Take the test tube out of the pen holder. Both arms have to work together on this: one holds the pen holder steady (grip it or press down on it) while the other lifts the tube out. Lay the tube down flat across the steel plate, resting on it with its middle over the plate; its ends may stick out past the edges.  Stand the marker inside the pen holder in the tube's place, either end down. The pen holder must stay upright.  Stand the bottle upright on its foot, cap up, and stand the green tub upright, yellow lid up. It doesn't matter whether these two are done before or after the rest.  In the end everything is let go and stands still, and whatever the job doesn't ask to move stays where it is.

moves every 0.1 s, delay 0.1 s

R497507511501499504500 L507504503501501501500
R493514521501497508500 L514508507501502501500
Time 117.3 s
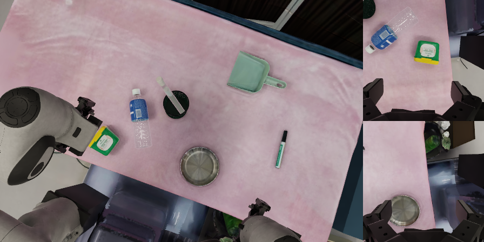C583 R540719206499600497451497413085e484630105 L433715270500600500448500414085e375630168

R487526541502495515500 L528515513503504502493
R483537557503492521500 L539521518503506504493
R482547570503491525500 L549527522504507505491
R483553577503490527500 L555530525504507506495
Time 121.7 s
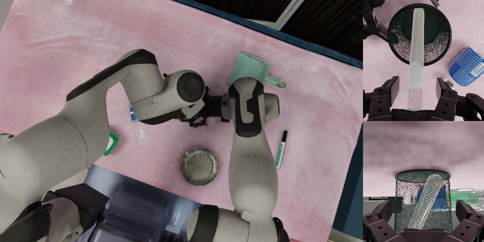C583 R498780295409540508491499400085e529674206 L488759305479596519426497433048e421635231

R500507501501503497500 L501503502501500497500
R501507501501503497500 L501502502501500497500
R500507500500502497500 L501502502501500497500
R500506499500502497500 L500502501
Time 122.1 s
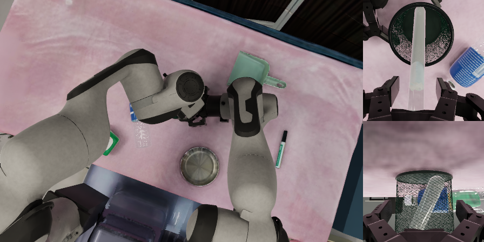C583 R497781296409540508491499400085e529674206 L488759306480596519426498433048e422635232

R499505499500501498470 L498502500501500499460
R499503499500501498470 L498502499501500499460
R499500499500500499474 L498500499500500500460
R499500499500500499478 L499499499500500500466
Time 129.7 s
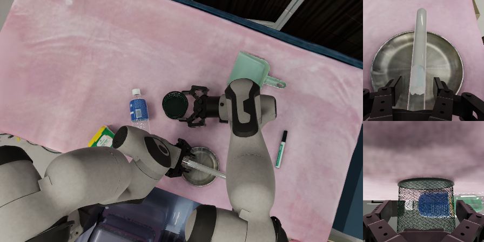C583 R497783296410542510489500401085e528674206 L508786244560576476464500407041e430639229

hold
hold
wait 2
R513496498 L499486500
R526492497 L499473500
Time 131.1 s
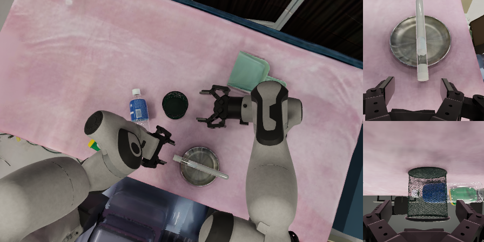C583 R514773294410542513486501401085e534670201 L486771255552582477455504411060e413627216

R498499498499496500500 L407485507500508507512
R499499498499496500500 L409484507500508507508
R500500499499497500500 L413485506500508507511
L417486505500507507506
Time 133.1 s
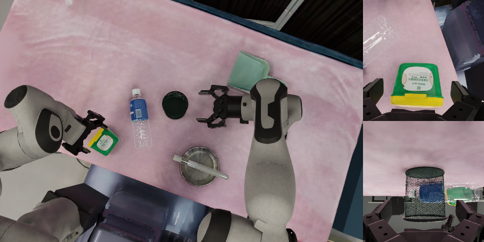C583 R513774294410542509489500401085e534671202 L431765265536589473439501421085e393622202

L502501500
L502501500
hold
hold
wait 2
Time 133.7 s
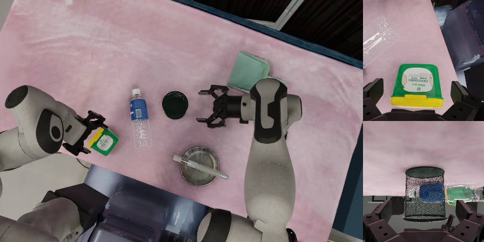C583 R513774294410542509489500401085e534671202 L432765264536589473439500421085e393622202

hold
L507509497
L514517493
L520527489
L523535488
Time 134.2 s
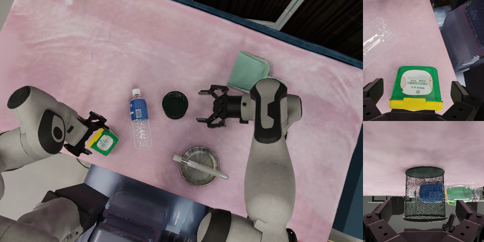C583 R513774294410542509489500401085e534671202 L433766263535589472439499421085e394623203

L517538492
L508537497502500500500
L501535503
L498533507
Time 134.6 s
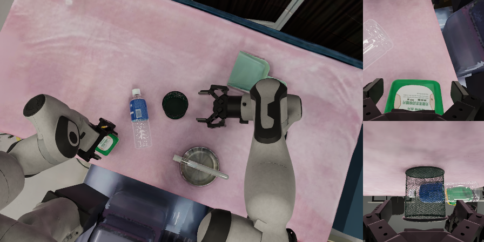C583 R513774294410542509489500401085e534671202 L438775259535589471440498420085e399624211

L499529508
L499526508
L500520507
L501514506
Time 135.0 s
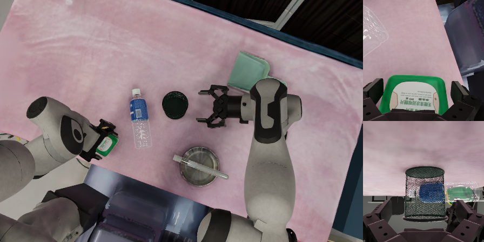C583 R513774294410542509489500401085e534671202 L437781259536589472440498420085e402625219

L502509506
L502507507
L502506506503500500500
L502506506503500500500
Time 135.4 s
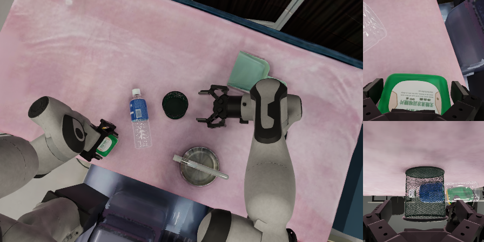C583 R513773294410542509489500401085e534671202 L437783260536589471440498420085e403626221

L501505504502501500475
L500504503501501500475
L500503503501500500478
L499502502501500500479
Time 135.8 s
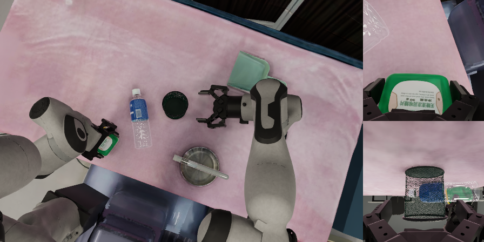C583 R513773294410542510489500401085e534671202 L437784260536589473440500420081e404627222

L499502502500500500479
L498502501
L498502501
L498502501
L498502501
L498502501
L498502501
L498502501
L498502501
L498502501
L498502501
L498502501
L498502501
L498490502497497502490
L497477503494494504490
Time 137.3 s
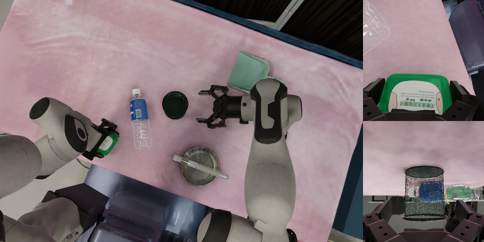C583 R513773294410542509489500401085e534671202 L437784261536589473440500420081e404627222

L494469507484480512490
L493461509474468518490
L491464510468458525490
L487469511464452530490
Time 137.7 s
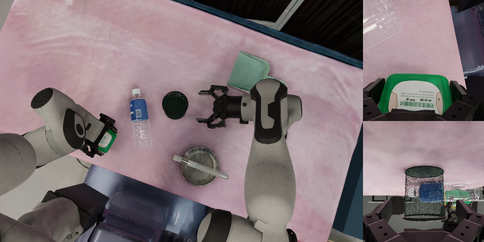C583 R513773294410542509489500401085e534671202 L437779263532589467456483412081e402626221

L482478512463450536490
L480486513462449540490
L479495513462451545490
L478501514463452548490
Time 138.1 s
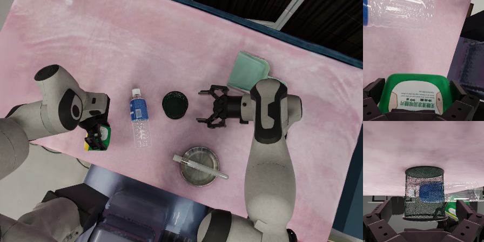C583 R513773294410542510489500401085e534671202 L436773267525584452509449414081e402628225

L478506515466455551490
L478508515468458553490
L479510515471462555490
L479511515472464557490
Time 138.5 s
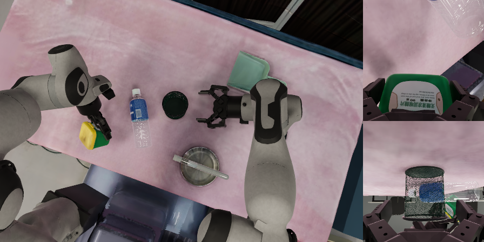C583 R513773294410542510489500401085e534671202 L432776272515575436567444451081e407635239

L480511514476469554490
L480510514479474550490
L480506511484482541490
L481501509487487533490
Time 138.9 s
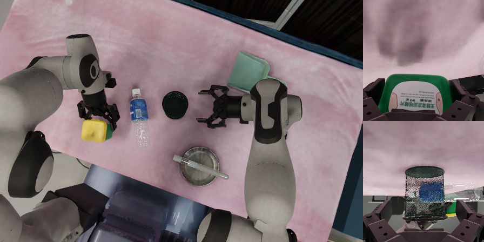C583 R513773294410542510489500401085e534671202 L431782275506564423597477488081e414646251

L483494506491493523490
L484488503494496515490
L484484501496499510490
L484482500496500508490
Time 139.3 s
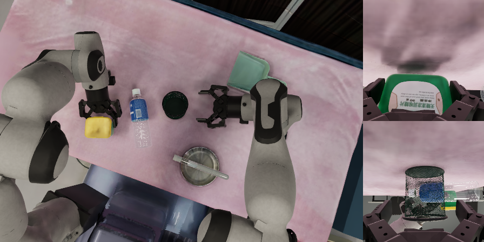C583 R513773294410542510489500401085e534671202 L430786277502560420600493498081e418652256

L484482499496500508490
L485483498496500507490
L488485498497500506490
L492489498499500503490
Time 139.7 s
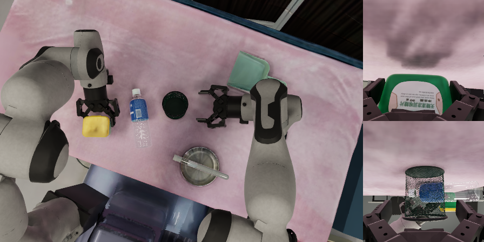C583 R513773294410542510489500401085e534671202 L427784278499558418600498498081e418652256

L497492498
L499495498
L500497497
L500499497
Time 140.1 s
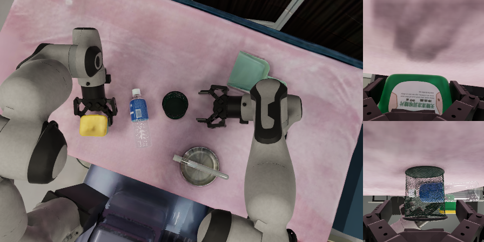C583 R513773294410542510489500401085e534671202 L426781278498557418600500498081e418652256

L500501496
L500501497
L500502498
hold
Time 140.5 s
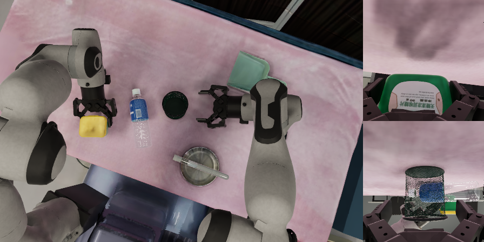C583 R513773294410542510489500401085e534671202 L426781277498557418600500498081e417651255

L501502501
L501502502
L501502502
L501502502
L501502501
hold
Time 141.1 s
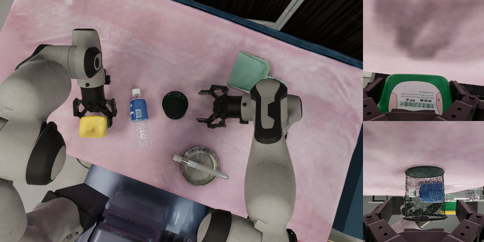C583 R513773294410542510489500401085e534671202 L426781277498557418600500498081e417651255

hold
hold
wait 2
L500510501
L501521503
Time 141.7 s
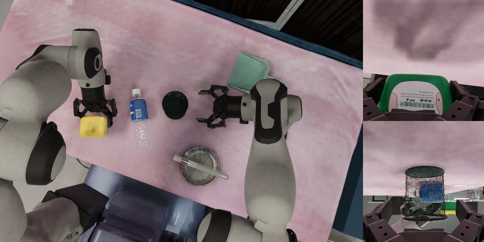C583 R513773294410542510489500401085e534671202 L426781277498558418600500498081e417651255

L501525501
L500527499
L501521499
L502515501
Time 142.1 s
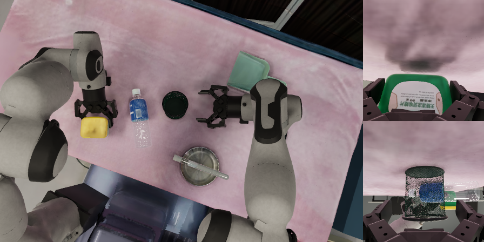C583 R513773294410542510489500401085e534671202 L426786277498558419600500497081e418653257

L503509503
L503506504
L503505505499499499514
L503505505
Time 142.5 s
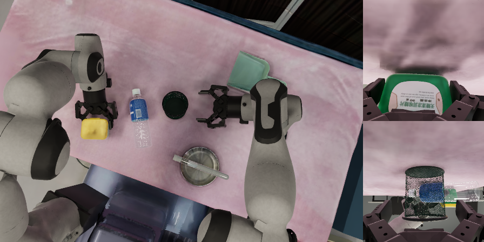C583 R513773294410542510489500401085e534671202 L425788276497558419600501497081e418654258

L503505504
L503505503
L502504501
hold
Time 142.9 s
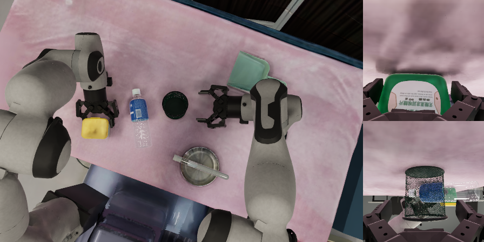C583 R513773294410542510489500401085e534671202 L426789277498558419600500498085e418655258

hold
L500497499
L500497499
L499497499
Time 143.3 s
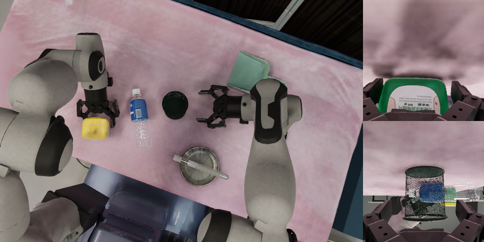C583 R513773294410542510489500401085e534671202 L426790277498558418600500498085e419656259

L499497499
L499498499
hold
hold
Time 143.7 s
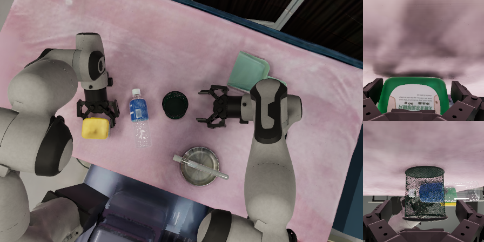C583 R513773294410542510489500401085e534671202 L426789277498557418600500498085e419656259

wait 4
R509500494505499495500 L501497507
R518500487511498490500 L501496515
R534499475519494482492 L501493525
R546495464524491475492 L500492531
R556492454527488470490 L500484532
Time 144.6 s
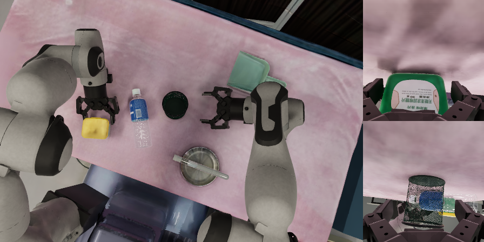C583 R519776293414550514492514401079e533667200 L427787281499558418600499498085e419656259

R558489448528485467495 L498476531
R558489445527482465492 L500467527
R556490444525480464495 L501460524501500502500
R554491444523478463491 L515461518506499503500
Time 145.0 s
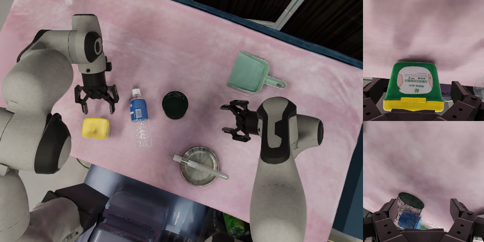C583 R538776282433570523514542410068e531654192 L428779289500557418600497499085e418656259

R553492445521477463495 L529464513511497505500
R553492445518475462491 L543475506515494505500
R554492446516474462495 L554485500518493505500
R554491447513473462490 L556495495519492504500
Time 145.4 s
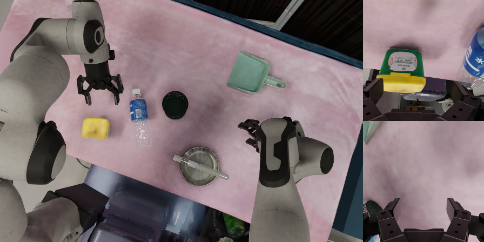C583 R556776269459586529550548428059e528643182 L436768295502565424600498501085e418650254

R554491449510472462495 L552500492518491504500
R551491452507472463491 L544502492516491503500
R549492456505473465495 L536502494514491503500
R540492463502477471494 L528502496512492503500
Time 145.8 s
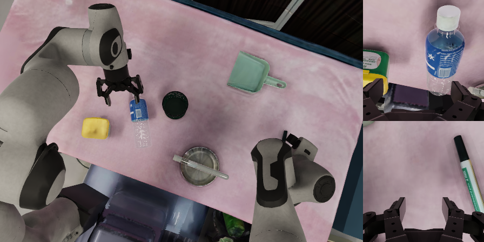C583 R574775255487594532582528451048e526637175 L453767294505576435600499507085e420644246

R533493470501481476500 L523501497511493502500
R524493479500485482500 L517502498509494502500
R518494486500488486500 L513502497508495502500
R509494493500492491500 L508502498506495502500
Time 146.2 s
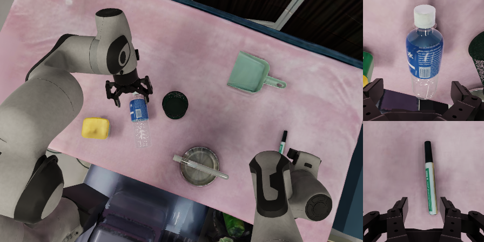C583 R585775245506594532594506467043e526636172 L460766294507581442599499511085e421641242

R504494497500495495500 L505503498504496501500
R500494500501497498500 L503503498503496501500
R500494501 L502504498503497501500
R500494501 L501504499503497501500
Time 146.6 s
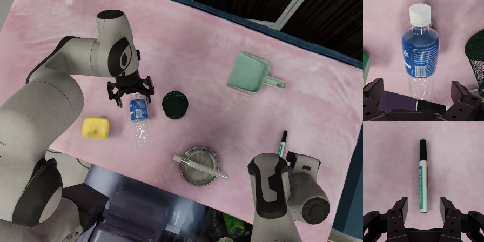C583 R587774244510594532596500472043e526636172 L461766294507582443599499512085e421640241

R500495501 L501503499503497501500
R500495501 L501502498503498501500
R499497500 L501501498
hold
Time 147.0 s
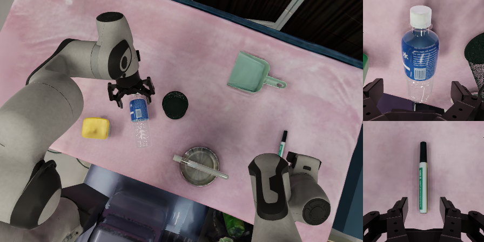C583 R587773244510594533596500473043e526635171 L462767293508583446599500514085e420640241

hold
hold
L498500502
L498500502
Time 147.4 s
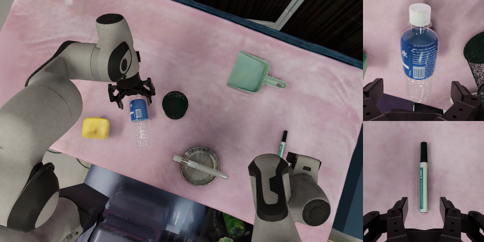C583 R587773244510594533596500473043e526635171 L462767293508584446599500515085e420639240

L499501502
L499501501
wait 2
R502509503 L501512502
R503517506 L502524504
R504526506 L502535504
R506534507 L501544503
R508538507 L502547503
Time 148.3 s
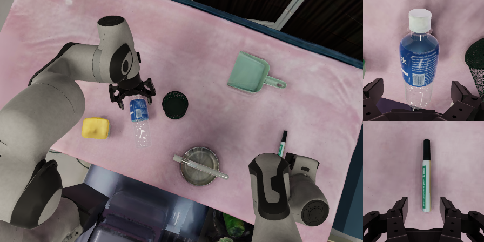C583 R586776244508594534596501473043e528636172 L462771293508585447599500515085e421641242

R509539507 L503547503
R509533506 L503539503
R508527506 L504531503
R508518506 L505519504499500497500
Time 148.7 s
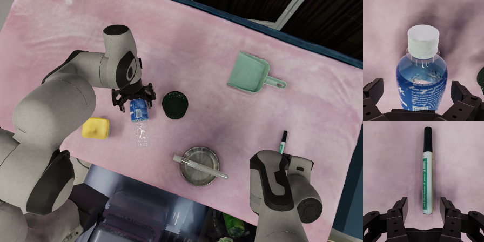C583 R585784243508594533596501473043e533641175 L461784292506585447599503514085e425646246

R508512507 L506511505499500497500
R508507508 L506505506499500497500
R508506508 L506504506499500497500
R507506507 L506504505499500497500
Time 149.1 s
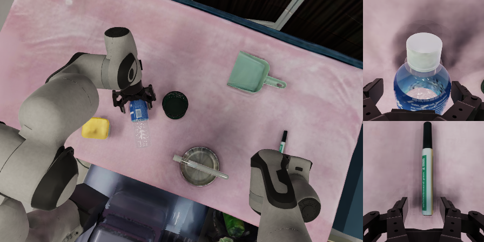C583 R586787243508594533596501473043e536642176 L460786292506584447599503514085e426648248

R507506506 L505504504499500497500
R506506505500500499460 L504504503499500498460
R504506503499500499460 L502504502499500499460
R503504502499500500460 L501502501499500499460
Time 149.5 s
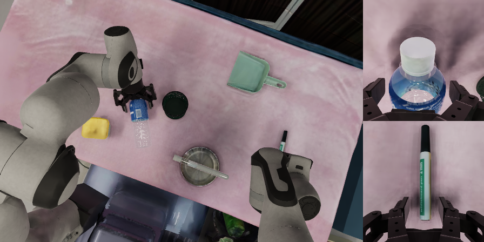C583 R587787245509594533596501473035e536643176 L462787293508584447599501515076e426649248

R502501501499500500469 L500500500499500500467
R501499500500500500478 L499498500499500500476
R498500501500499500484 L499499499500500500480
R497500500500499500484 L499499499500500500480
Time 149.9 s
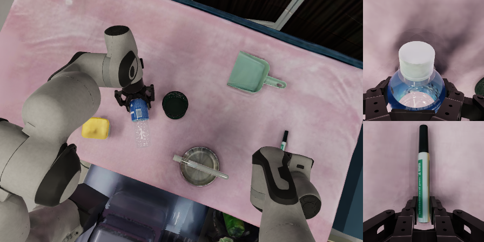C583 R588788245510594533596500473016e537644177 L462788294508584446599500515058e426649249

R497500500500499500484 L499499499500500500480
R497500500 L499499499
R497500500 L499499499
R498500500 L499499499
L499499498
R500500498 L499499498
R501500497 L499499498
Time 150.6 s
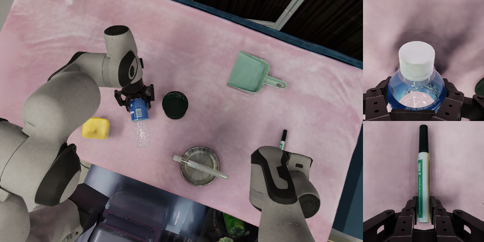C583 R587788246509594533596500473016e537644177 L462788294508584446599500515058e426649249

R501500497 L500499498
R501500497 L500499498
R501500497
R500486497 L500488498
R500472498 L500478499
R493451503500495497490 L499460500501503496490
R482432508500491496490 L499445502502507491490
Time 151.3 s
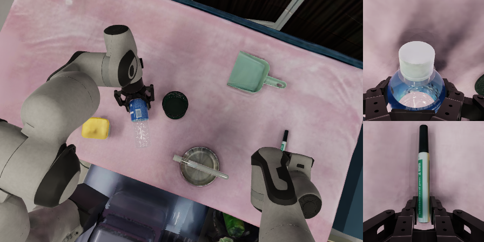C583 R589786245511594533597498475016e535643176 L462786294508583446599499514058e425648248

R462422518500480491490 L496433504505512483490
R447420524500471486490 L493428505507516477490
R435425527499464482490 L490427506510520471490
R432431526498461480490 L489428505512524466490
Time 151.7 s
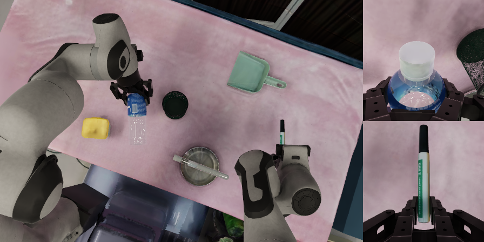C583 R582767253515592535599484500016e524634171 L463768296516584448598482501058e419640242

R438441523497462479490 L490435505516526463490
R454456514498472483490 L493456501512519474490
R459461513498475483490 L494461500514519473490
R470470508499481487490 L497477498510514482490
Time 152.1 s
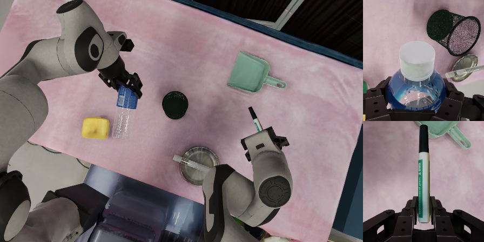C583 R565752263520590539585464540016e513628162 L460750300532582453584452475058e409632234

R465469515498477484490 L497477500514517478490
R470473513498481487490 L497484500510512484490
R460467522497474482490 L496480503515516479490
R451463530494467475490 L495479506520519474490
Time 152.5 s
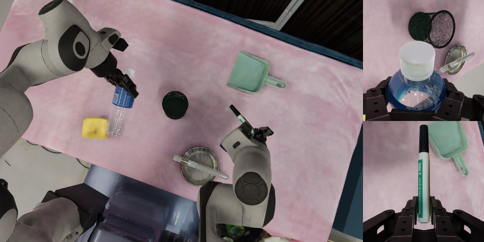C583 R555745268524587542563453561016e510626158 L460744300542579456567440456058e405630230

R443460538491460469490 L494479508526523469490
R439462544489458464490 L492485509530524468490
R437465548487456461490 L491491509533523468490
R438474550485455459490 L491502510536522469490
